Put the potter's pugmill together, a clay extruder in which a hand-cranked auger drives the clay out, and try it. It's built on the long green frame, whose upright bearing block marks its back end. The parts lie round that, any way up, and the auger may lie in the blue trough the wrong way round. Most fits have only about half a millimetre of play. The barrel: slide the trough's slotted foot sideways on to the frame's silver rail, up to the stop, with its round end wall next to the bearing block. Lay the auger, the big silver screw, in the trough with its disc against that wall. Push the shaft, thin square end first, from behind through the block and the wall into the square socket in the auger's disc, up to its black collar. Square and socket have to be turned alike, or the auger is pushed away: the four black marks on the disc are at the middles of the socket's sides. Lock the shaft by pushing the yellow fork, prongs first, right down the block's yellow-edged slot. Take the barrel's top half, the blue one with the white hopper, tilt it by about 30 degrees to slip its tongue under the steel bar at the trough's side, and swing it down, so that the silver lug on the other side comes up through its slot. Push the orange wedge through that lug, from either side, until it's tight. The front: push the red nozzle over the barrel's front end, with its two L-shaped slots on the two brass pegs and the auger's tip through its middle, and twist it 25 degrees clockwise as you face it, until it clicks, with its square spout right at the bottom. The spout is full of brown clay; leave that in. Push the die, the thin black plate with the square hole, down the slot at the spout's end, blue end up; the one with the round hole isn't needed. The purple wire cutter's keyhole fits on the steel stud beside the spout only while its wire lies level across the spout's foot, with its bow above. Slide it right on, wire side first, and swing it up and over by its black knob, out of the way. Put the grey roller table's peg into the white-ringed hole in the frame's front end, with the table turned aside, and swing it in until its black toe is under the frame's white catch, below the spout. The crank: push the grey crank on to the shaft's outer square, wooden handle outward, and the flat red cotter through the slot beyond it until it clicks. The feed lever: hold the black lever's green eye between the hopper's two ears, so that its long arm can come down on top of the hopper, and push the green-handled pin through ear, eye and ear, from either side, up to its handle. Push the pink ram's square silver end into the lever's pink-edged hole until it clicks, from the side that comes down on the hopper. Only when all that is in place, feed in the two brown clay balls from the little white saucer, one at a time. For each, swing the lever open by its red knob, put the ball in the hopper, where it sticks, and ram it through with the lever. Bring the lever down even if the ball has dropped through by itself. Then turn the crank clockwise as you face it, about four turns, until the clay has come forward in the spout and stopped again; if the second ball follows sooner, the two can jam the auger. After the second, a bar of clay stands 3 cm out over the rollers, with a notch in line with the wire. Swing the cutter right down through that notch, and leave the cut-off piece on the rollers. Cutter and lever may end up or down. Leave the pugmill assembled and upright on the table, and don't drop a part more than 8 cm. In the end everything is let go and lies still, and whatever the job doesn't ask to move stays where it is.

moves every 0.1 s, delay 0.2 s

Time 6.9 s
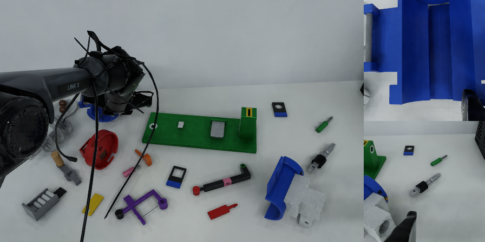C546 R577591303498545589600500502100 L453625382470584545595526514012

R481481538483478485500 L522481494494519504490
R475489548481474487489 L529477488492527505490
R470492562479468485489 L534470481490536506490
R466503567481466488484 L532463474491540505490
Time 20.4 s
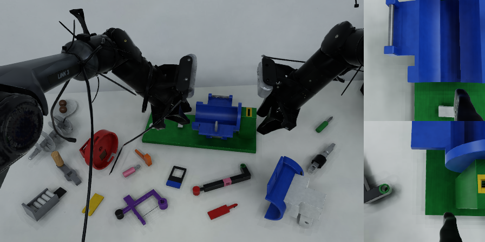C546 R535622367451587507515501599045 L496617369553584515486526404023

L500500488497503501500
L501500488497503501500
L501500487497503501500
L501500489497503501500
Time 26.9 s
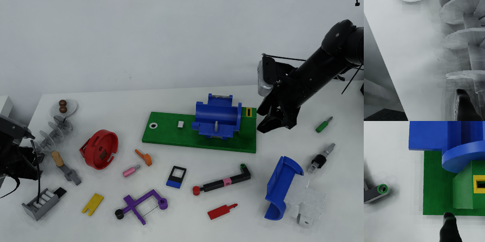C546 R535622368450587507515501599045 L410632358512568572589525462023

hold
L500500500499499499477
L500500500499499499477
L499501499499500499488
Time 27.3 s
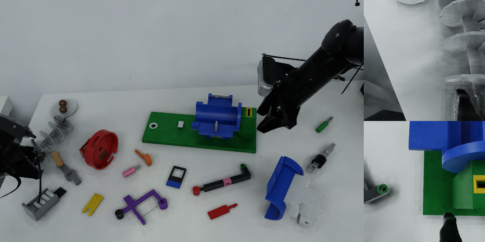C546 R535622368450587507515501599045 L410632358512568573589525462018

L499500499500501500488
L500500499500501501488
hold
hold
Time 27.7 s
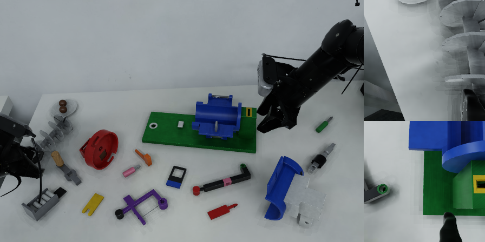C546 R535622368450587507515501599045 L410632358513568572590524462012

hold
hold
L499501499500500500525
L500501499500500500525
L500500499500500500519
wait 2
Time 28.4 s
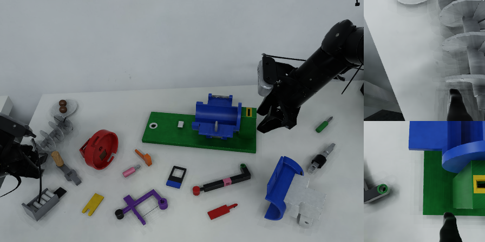C546 R535622368450587507515501599045 L410632358513568572589524462035

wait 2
L499493491
L497486483
L496480477
L497477475
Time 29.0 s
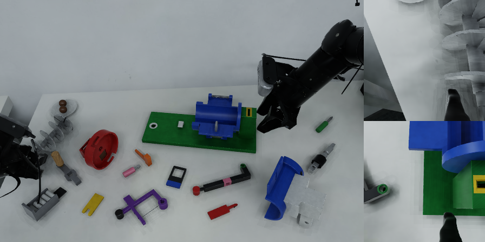C546 R535622368450587507515501599045 L410632357512568572590524462036

L499484483
L501491491
L501497497
L501498499
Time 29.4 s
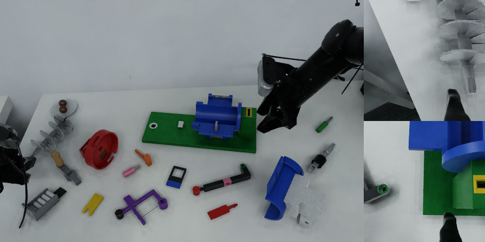C546 R535622368450587507515501599045 L408626350512568573589524463036

L501498499
L501498499
L501498500
hold
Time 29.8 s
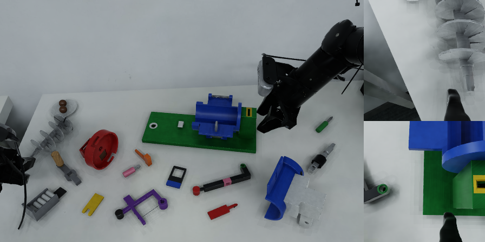C546 R535622368450587507515501599045 L408625350512568572589524462036

hold
hold
L500499501499500498500
L500498501499500496500
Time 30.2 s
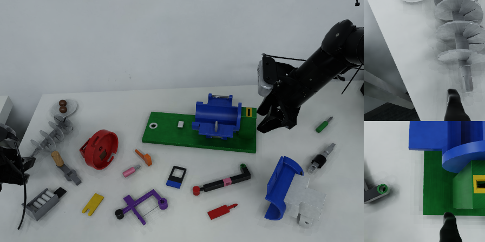C546 R535622368450587507515501599045 L409625350513568572589524462036

L499497501498500493492
L497496503497500492492
L497498504497500493493
L498501504497500495500
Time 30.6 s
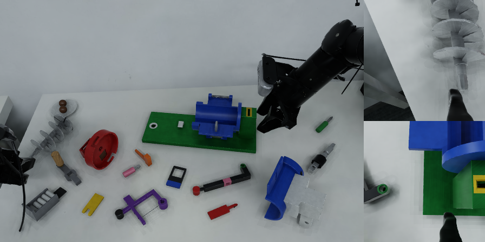C546 R535622368450587507515501599045 L409625349516569571591518462031

L498503504498500497500
L498502504
L498502503
L498502503
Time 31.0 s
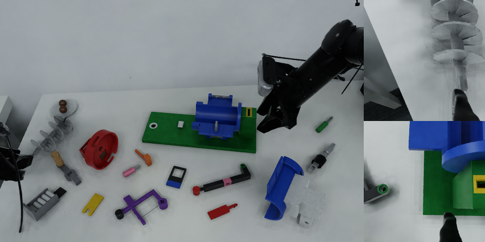C546 R535622368451587507515501599045 L409624349520569569591512461027

L497501503
L498501503
L498500502
hold
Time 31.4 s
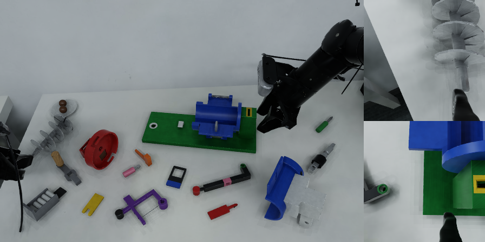C546 R535622368451587507515501599045 L409625350520570569591512461027

hold
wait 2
L502506506
L504511511500500499500
L503510510
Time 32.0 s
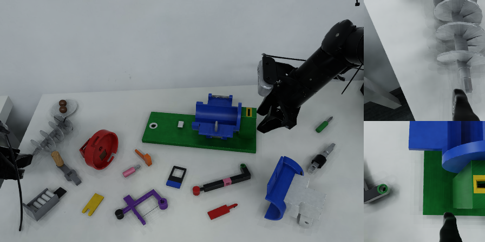C546 R535622368451587507515501599045 L408625350520570569591512461027

L504509511
L504508511500500499500
L504508511
L503507509
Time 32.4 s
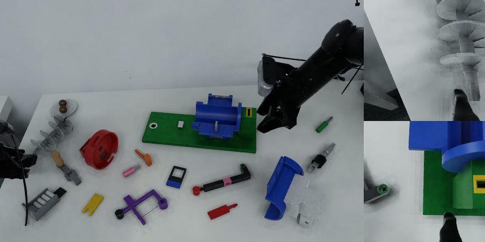C546 R535622368451587507515501599045 L409628353521570569592510461027

L503506508
L503506508
L502504506
L502504506
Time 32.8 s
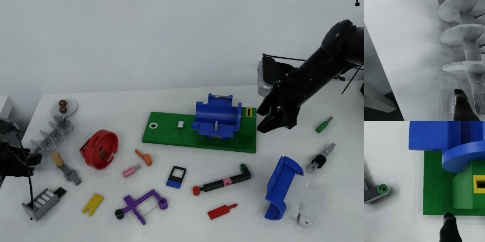C546 R535622368451587507515501599045 L410631356522570568592509461027

L502504506
L502504505
L501503503
L500501502
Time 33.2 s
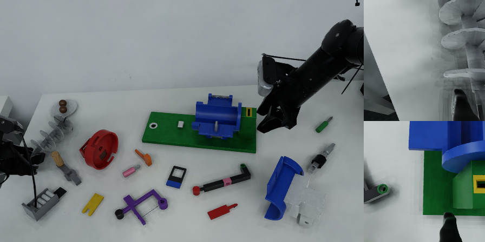C546 R535622368451587507515501599045 L410632357523569568592508461027

hold
hold
hold
L500500500499500500473
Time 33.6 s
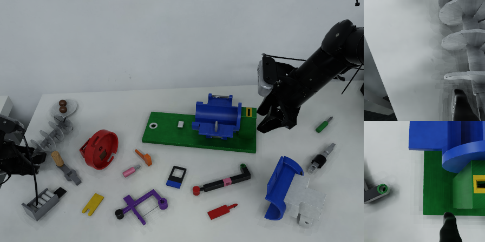C546 R535622368451587507515501599045 L411633358522569568592509461027

L500500500500500500473
L500500500500500500487
L500500500500500500488
L500500500500500500488
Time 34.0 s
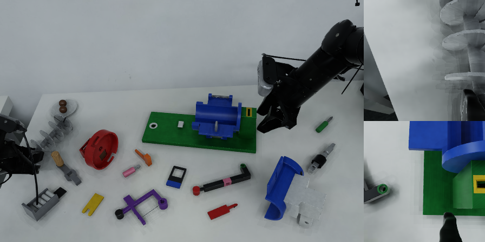C546 R535622368451587507515501599045 L410633358522570568592509462013

L500500500500500500488
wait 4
L500500500500500500525
L500500500500500500525
L500500500500500500519
hold
hold
hold
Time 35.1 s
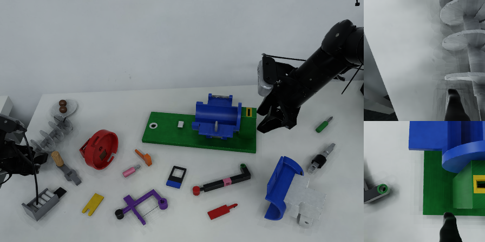C546 R535622368451587507515501599045 L410633358522570568592509462036

hold
L498492492
L495485484
L493479477
L493477473
L497484480
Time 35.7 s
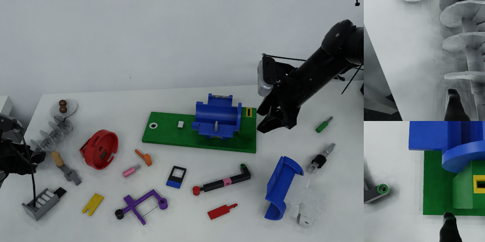C546 R535622368451587507515501599045 L409630356521570569592510462036

L501492487
L503498492
L503500494
L502499495
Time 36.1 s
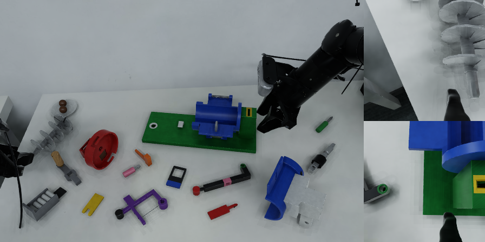C546 R535622368451587507515501599045 L408625352521570569592511461036

L502499495
L502499496
L502500497
L501500499
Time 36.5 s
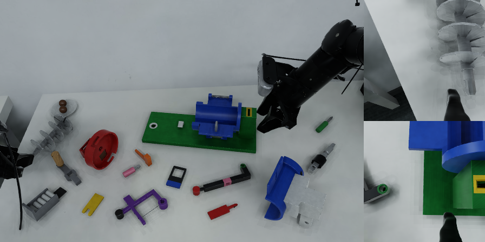C546 R535622368451587507515501599045 L408625351521570569592510461036

hold
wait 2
L499490499500493502500
L498481498500487504500
L495474498498473506500
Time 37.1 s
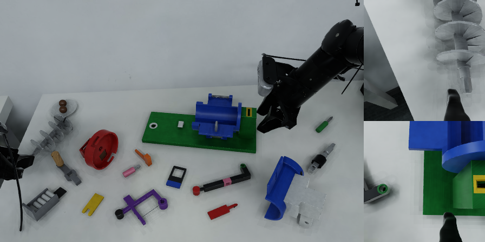C546 R535622368451587507515501599045 L408624350521570569592510462036

L493472499496462506500
L493477500495454503494
L492482501494450500494
L500491507493450497492
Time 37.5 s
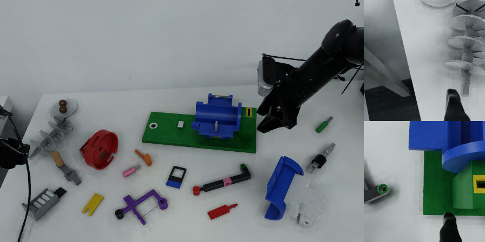C546 R535622368451587507515501599045 L408616350498571570598516487035

L507493513493450496495
L523501521494450494492
L536509524493451494494
L540513527497456495500
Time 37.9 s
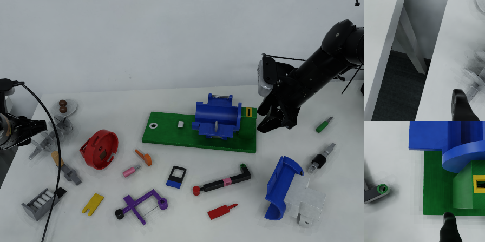C546 R535622368451587507515501599045 L409612354465576555592515537026

L539513529501461496500
L527511524503471497500
L516508519504480497500
L507505509502489498500
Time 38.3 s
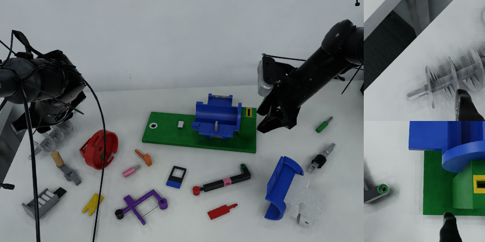C546 R535622368451587507515501599045 L422615365448578534566512574022

L503503503500494499500
L502502499499497500500
L502502498
L501501498
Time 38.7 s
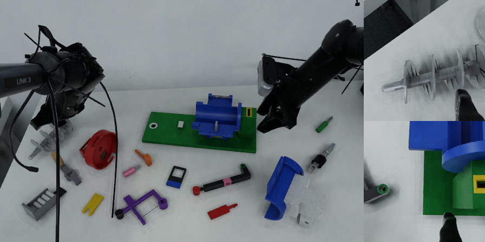C546 R535622368451587507515501599045 L424616369446579531557507582022

L501501499
L501501499
L502501499
hold
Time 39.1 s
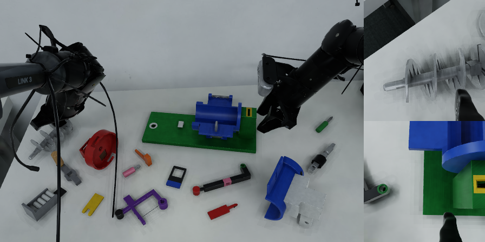C546 R535622368451587507515501599045 L424617368446579529556508583022

hold
hold
hold
hold
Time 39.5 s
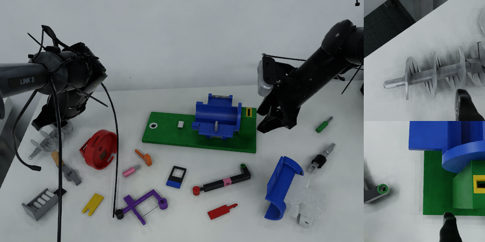C546 R535622368451587507515501599045 L425617368445579529556508583022

L495506503
L492512506
L492511506
L491511507
L490509508
L489508508
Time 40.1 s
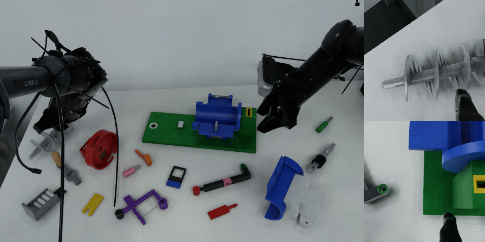C546 R535622368451587507515501599045 L424620368445579527555510583022

L490507508
L491506507
L492506507
L492505507
